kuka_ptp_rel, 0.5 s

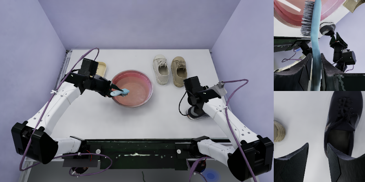R joints 15 66 48 -51 47 78, 254 -340 133, 44 -64 -64, -89 -39 -22, 34. L joints -17 77 67 -50 32 -79, 255 97 213, 24 -63 -73, 71 -40 58, 16. Camera -111 12 849, 50 0 -86, 0 -100 0

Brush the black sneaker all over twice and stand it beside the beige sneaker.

R: PTP_REL {A1 0.12, A2 -0.01, A3 0.09, A4 -0.12, A5 0.20, A6 0.15}
R: GRIP(34.6)
L: GRIP(0.0)
